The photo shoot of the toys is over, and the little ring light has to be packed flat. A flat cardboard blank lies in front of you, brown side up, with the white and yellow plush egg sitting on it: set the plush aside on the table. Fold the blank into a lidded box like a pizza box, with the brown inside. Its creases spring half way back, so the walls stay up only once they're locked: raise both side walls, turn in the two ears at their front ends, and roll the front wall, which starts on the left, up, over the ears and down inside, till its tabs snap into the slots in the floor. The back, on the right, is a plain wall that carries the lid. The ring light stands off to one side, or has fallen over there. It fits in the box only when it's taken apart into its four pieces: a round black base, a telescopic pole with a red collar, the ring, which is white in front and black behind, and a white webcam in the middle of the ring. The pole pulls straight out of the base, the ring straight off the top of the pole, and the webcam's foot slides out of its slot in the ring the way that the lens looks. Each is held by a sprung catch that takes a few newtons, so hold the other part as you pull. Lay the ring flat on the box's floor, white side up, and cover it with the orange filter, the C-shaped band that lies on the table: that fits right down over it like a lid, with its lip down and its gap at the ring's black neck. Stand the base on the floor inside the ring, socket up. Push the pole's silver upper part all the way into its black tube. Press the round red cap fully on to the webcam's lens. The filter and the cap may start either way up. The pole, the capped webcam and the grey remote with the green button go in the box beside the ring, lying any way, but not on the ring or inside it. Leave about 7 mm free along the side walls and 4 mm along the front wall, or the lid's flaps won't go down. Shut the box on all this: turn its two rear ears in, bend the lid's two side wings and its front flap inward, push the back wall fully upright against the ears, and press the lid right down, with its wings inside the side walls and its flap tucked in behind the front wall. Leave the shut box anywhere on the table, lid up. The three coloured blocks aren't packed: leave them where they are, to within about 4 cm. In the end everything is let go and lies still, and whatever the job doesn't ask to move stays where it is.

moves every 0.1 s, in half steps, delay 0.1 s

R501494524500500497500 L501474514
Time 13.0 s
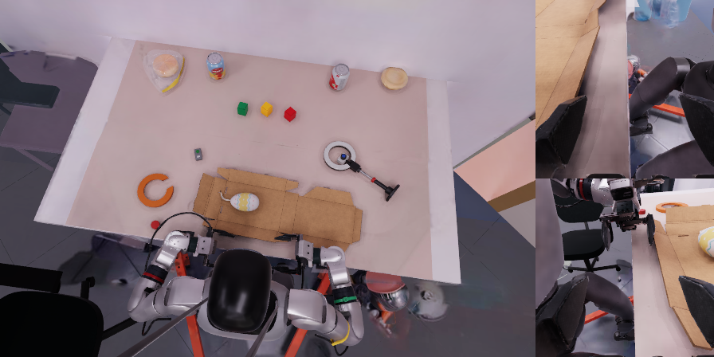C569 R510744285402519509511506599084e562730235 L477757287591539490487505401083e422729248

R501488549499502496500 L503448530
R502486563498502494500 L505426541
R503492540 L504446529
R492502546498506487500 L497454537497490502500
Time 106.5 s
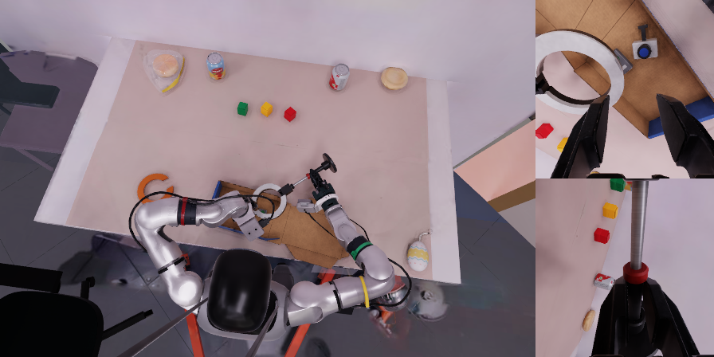C569 R539727345462516591470405504013e572695266 L491730313517597516417523448042e439680296

L513498510514498505500
L514496512515498504500
L514496512515498504500
L508498511511498502500
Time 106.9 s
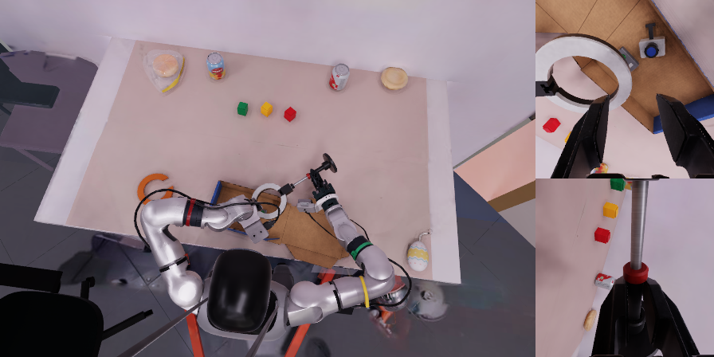C569 R539727345462516591471405505013e572695266 L493729313515597521417524450042e442679298

L504500509506498501500
L500500510
L500500510
L500500510
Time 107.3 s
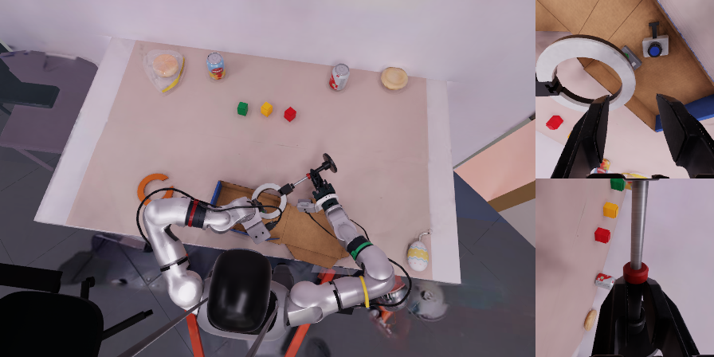C569 R539727345462516591471405505013e572695266 L494729313514596524417525450042e444678298

L500500510
L502500509
L501500504
hold
hold
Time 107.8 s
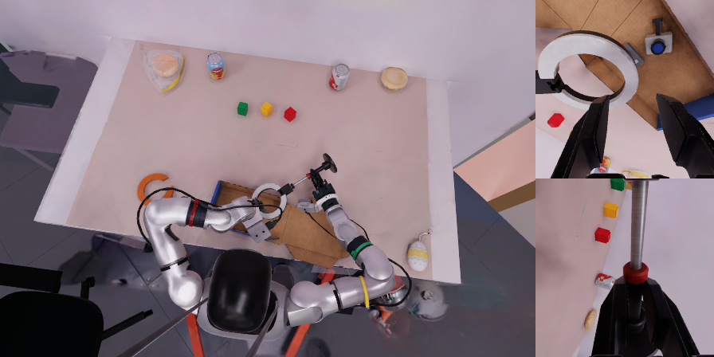C569 R539727345462516591471405505013e572695266 L494729314514596526417525450042e444678298

hold
L502520506
L504536512502500499500
L505542514
L504524509
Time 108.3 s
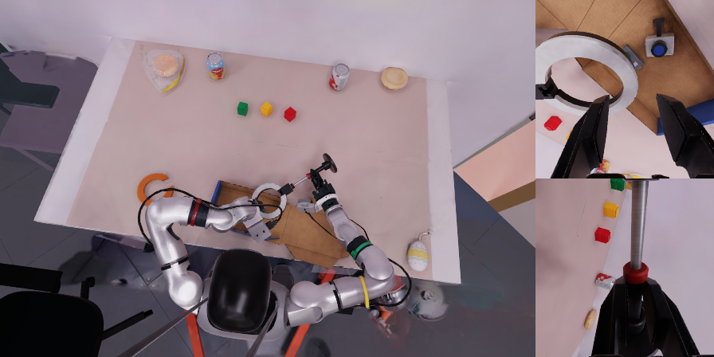C569 R539727345462516591471405505013e572695266 L495732315514596525417525450042e444680299

L506518508504500499500
L504518509
L503520508
L502518506
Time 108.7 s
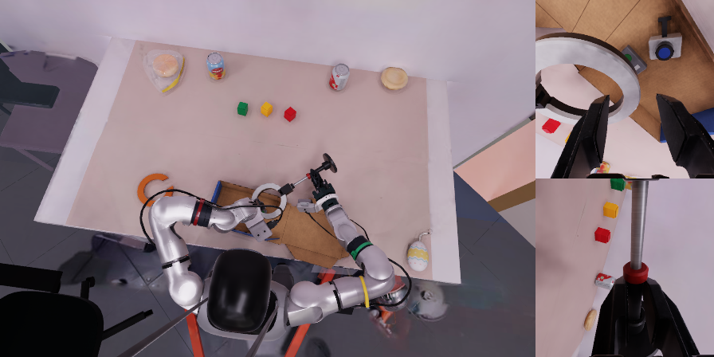C569 R539727345462516591471405505013e572695266 L495736316514595527417526450042e446682300

L504516505502498499500
L504514505
L504514505
L504512505
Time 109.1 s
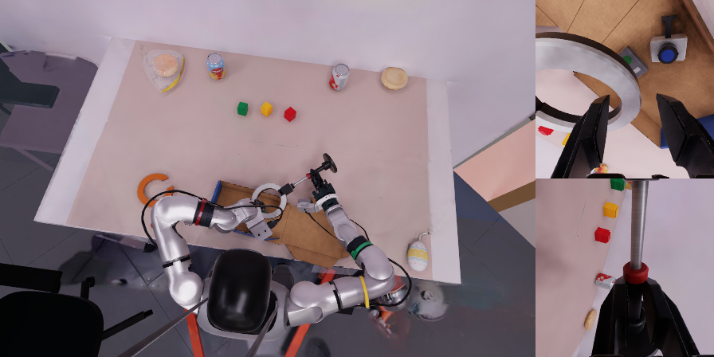C569 R539727345462516591471405505013e572695266 L495740317514595527418527449042e446684301

L504506502
hold
L502500499502502499460
L503500500502502499460
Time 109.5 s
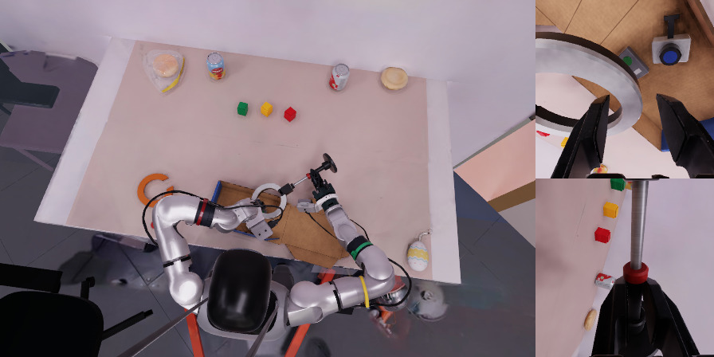C569 R539727345462516591471405505013e572695266 L496741318514595528418527449035e447685301

L502500499500502500472
L500500497498502501483
L500500497498500501483
L500500497500500500483
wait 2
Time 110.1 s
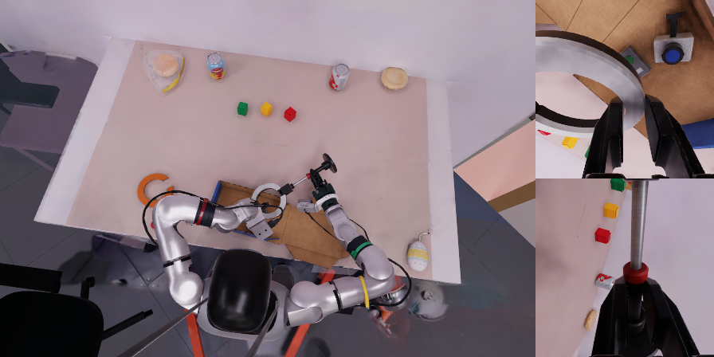C569 R539727345462517591471405505013e572695266 L496741318514595528418527449017e447685301

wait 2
R504500502 L498494497496500505490
R507498502502502499490 L494490495493500510490
R512496503502504499490 L492494493490500510490
R518494507503508498490 L494502492492500506490
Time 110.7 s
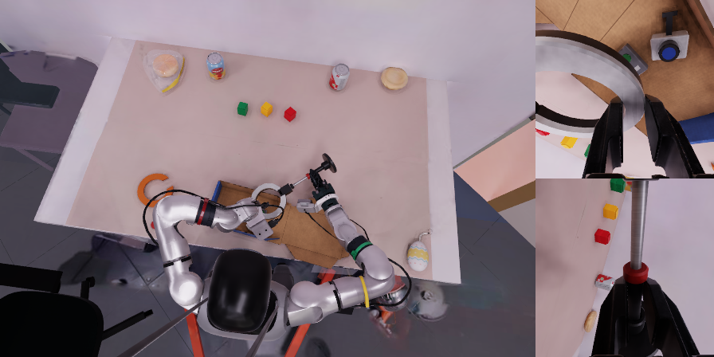C569 R538727345462516591471404505013e572695266 L495740318511596527417524449017e448684301

R522492506503510498490 L493506490492498506490
R526492508505510496490 L490510487492498506490
R530490510505512496490 L487512485490498507490
R534488512505512496490 L483514483490498507490
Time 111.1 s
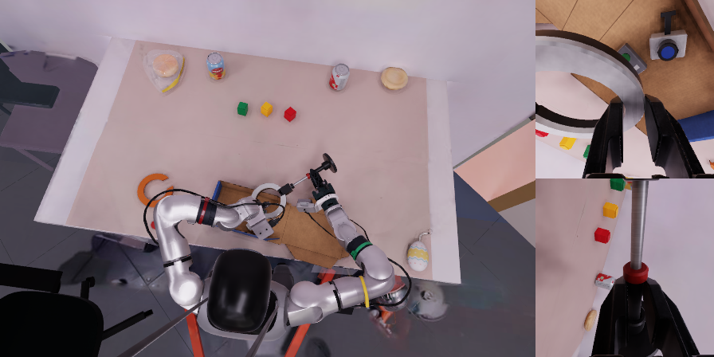C569 R539727345463516591471405505013e572695266 L495740318509596526417522448017e448684301

R533488511505510496490 L487514485491500504490
R516492505503504498490 L490510493494498502490
R512494503 L490506497
R512494503 L490506497
